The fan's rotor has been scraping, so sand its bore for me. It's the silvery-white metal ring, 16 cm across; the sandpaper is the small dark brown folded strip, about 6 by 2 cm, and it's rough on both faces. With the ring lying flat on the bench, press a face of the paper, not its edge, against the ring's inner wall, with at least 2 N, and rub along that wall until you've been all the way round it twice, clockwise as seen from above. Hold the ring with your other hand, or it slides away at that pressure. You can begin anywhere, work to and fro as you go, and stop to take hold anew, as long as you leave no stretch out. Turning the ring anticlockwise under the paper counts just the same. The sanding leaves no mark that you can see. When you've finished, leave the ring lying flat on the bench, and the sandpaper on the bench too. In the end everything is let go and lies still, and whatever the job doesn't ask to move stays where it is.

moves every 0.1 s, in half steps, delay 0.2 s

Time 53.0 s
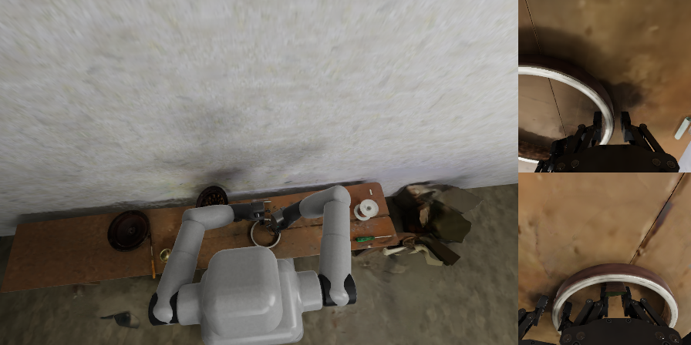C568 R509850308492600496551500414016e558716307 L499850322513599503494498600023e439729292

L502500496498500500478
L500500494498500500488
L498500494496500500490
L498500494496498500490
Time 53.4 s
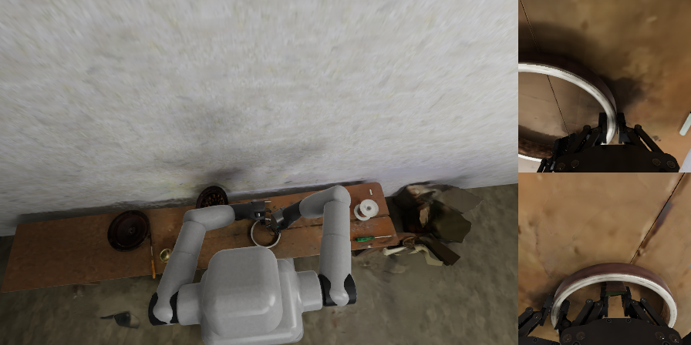C568 R509850308492600496551500414016e558716308 L500850321514599502496498600012e439730292

L498500498498498500490
R504500502
R506500504
R510500507 Le494514494
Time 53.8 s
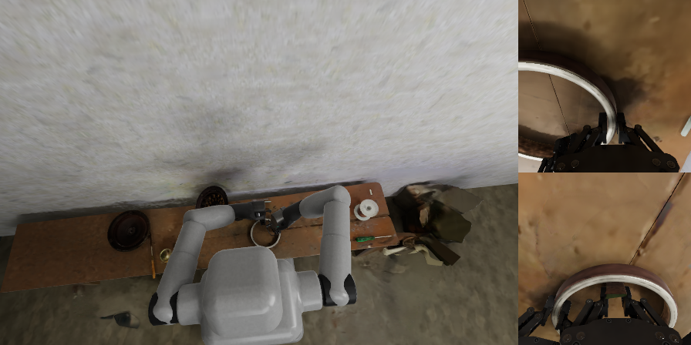C568 R509850308492600496551500414016e558716308 L500850321514599501496500600011e439730291

R512500507 L500500498498500502490e492516492
R512502507 L500502496
R510502507
R510502507
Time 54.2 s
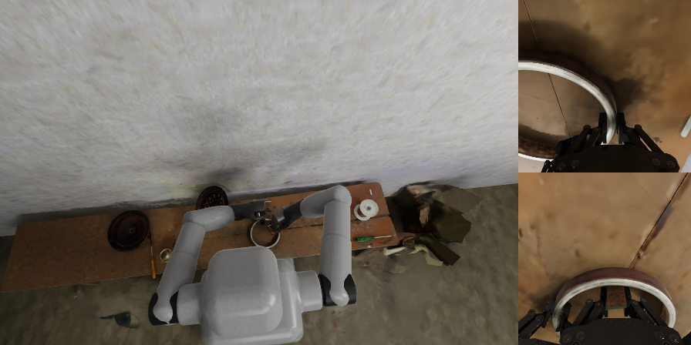C568 R510850309491600495551500414016e559716307 L499850321513599500495500600011e439731291

R508500504
R508500504
R508500504
R508502504
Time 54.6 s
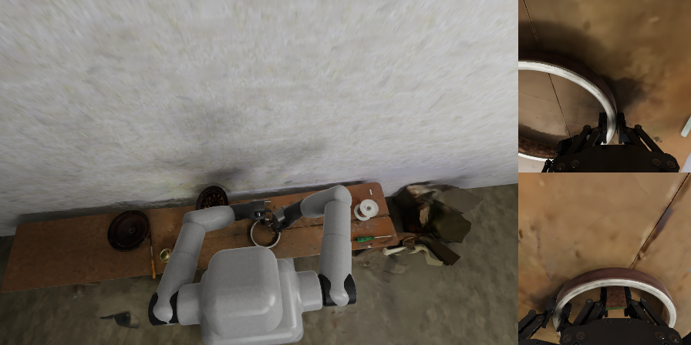C568 R510850309491600495551500414016e559716307 L500850321513599500496500600011e439732291

R506502504
R506500504
R506500504
R504500504 L488500499502484502490
R504500504 L476500499504468502490
R502502500 L468500496504462500490
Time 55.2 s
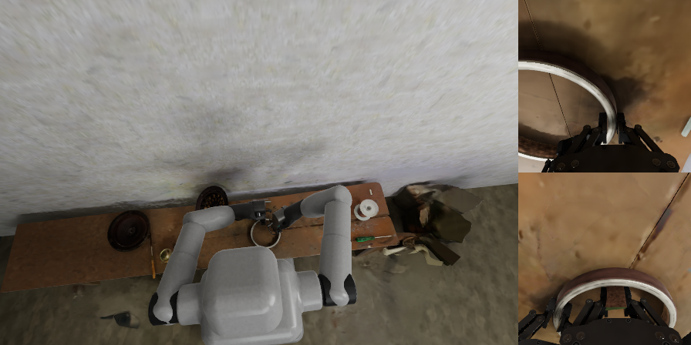C568 R511850309492600495551500414016e559716307 L499850321513599502491500600011e437733290

L466502494502462500490
R500502498500502498490 L464502494500460502490
R500502496 L464502494500460502490
R502502496498504498490 L464502494500460502490
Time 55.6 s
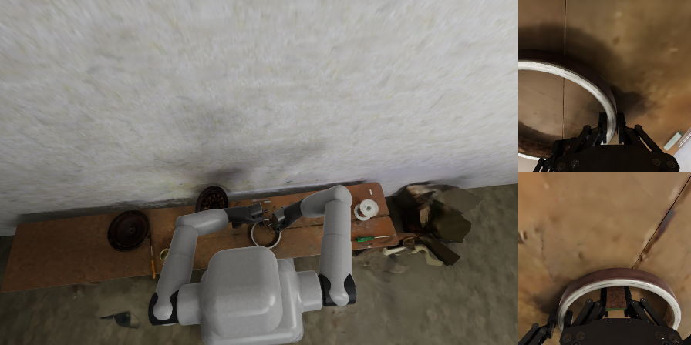C568 R510850310492600496551501414016e559716308 L495849319512599506465499594011e429738287

R502502494 L466504490500460502490
R502502496 L469504486500460502490
R500502494 L469502484502462502490
R500502494 L469502486502462502490
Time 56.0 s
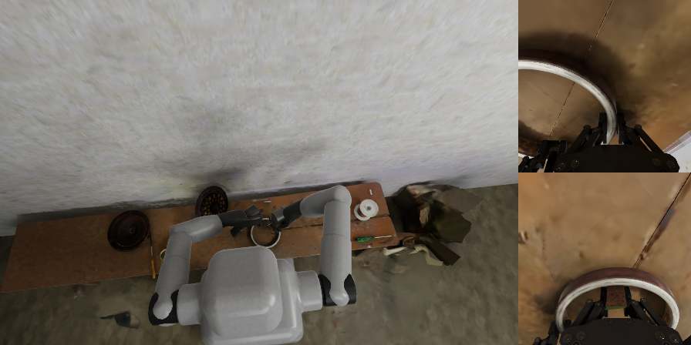C568 R510850310492600496550501413016e559716308 L490850317510599509440499580011e422745281

R502504494498502500490 L469504486500460502490e474522468
R504504494 L469504484500458502490e477518473
R504504494498504500490 L471502486502462502490
R504502496 L475502483502462502490
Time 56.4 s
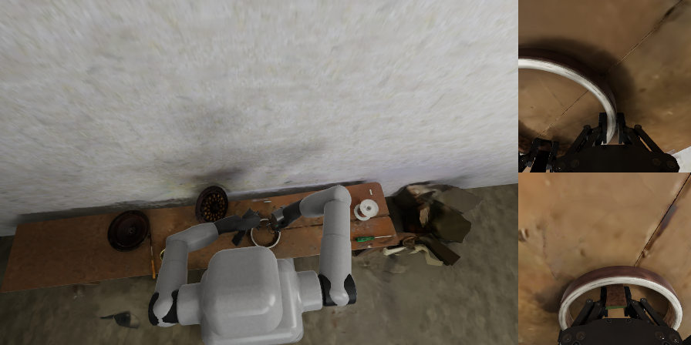C568 R509850310492600496549501413016e559716308 L485850314507599511420499560011e417751273

R502502496 L475502481502460502490
R502502496 L475502483502460502490
R502502496500504498490 L473504482502460504490
R504502496 L475504481502460504490
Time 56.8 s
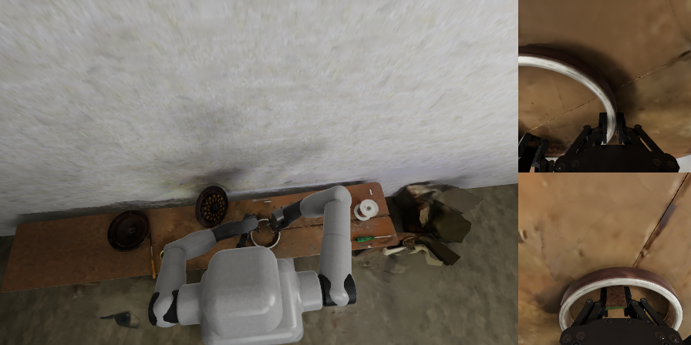C568 R509850310491600496548501412016e559716307 L483849309504599513407499536011e415756266

R502502496 L477504479500460504490
L479502477500460502490
L481502479500460502490
L483502479500458504490
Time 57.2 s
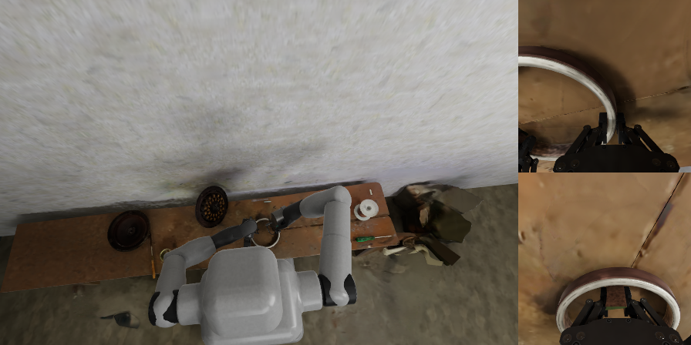C568 R510850310492600496547501412016e559716307 L482850304501599513400500510011e415759260

R502502496498504500490 L483502481502458506490e501508484
R502502496 L487502477502458504490e503506488
L489502479502462504490
L491502479500460504490
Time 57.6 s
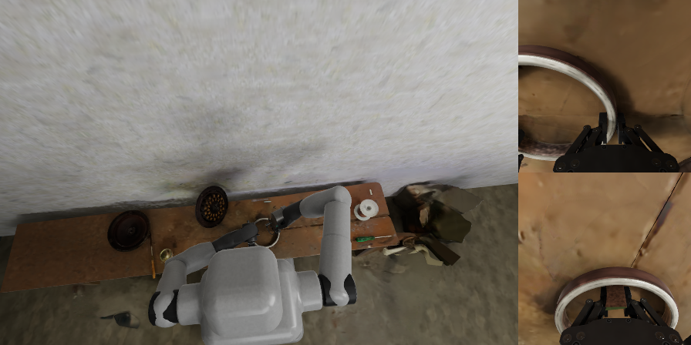C568 R509850309492600496546500411016e559717307 L482850300497599513402500481011e416762255

L493500482500458504490
R500502498500502500490 L495500482500458504490
L497502482500460504490e500488528
L490500493502478506490
